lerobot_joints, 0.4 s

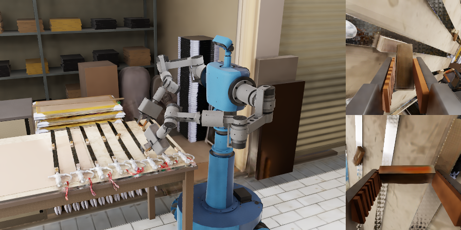R joints -12 63 -106 -136 -79 -21, 470 -192 52, 58 5 -81, -79 -23 -57, 45. L joints 2 60 -61 -126 60 -44, 525 171 58, 15 -70 -70, 34 -63 70, 15. Camera 950 1673 806, -32 -88 -34, -94 35 0
{"right_j1.pos": -11.9, "right_j2.pos": 63.1, "right_j3.pos": -105.5, "right_j4.pos": -136.4, "right_j5.pos": -78.8, "right_j6.pos": -21.0, "right_grip.pos": 66, "left_j1.pos": 1.8, "left_j2.pos": 60.0, "left_j3.pos": -61.4, "left_j4.pos": -125.7, "left_j5.pos": 59.5, "left_j6.pos": -44.3, "left_grip.pos": 22}

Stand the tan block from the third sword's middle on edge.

{"right_j1.pos": -13.9, "right_j2.pos": 63.3, "right_j3.pos": -108.8, "right_j4.pos": -140.3, "right_j5.pos": -82.4, "right_j6.pos": -33.9, "right_grip.pos": 59, "left_j1.pos": 0.9, "left_j2.pos": 60.2, "left_j3.pos": -61.2, "left_j4.pos": -126.8, "left_j5.pos": 65.1, "left_j6.pos": -60.4, "left_grip.pos": 17}
